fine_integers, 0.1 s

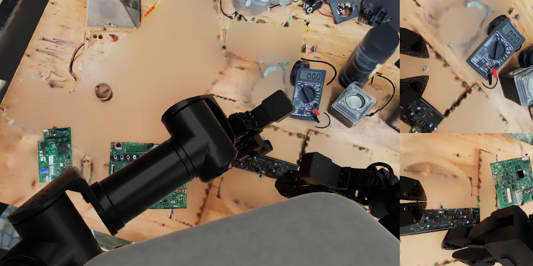R 285 -166 43, 18 53 -83, 95 -32 0, 0. L 403 -140 20, 22 -45 -87, -90 -44 0, 29. Camera 149 16 964, 27 -1 -96, -3 -100 0
28521,-16582,4281,-22102,-15867,-6768,0,40267,-14045,1989,23760,-14756,6355,2868

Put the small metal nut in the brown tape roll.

28521,-16560,4299,-22106,-15865,-6770,0,39854,-14216,1227,23711,-14726,6262,2402
